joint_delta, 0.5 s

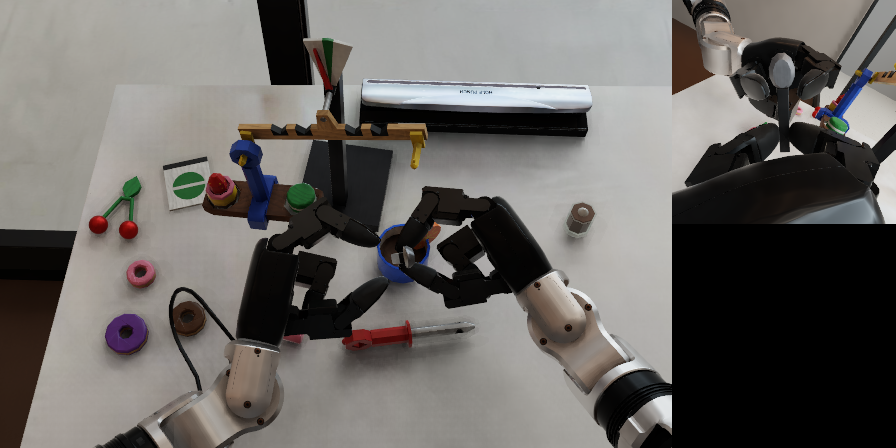R joints -29 -40 47 30 29 -35 -4, 310 -68 103, -7 98 -17, 89 14 43, 7, tips -12 72 122, -11 87 120, -48 37 56. L joints -24 23 -53 5 -11 -11 46, 292 -41 132, 9 -99 14, 88 15 45, 25, tips 22 69 121, 25 102 127, 51 42 48. Camera -3 -26 708, 50 2 -87, -2 -100 -4

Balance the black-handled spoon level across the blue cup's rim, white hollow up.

R500500500500500500500493i500500500 L478462488508513540515497t500500500i500501500m500500500
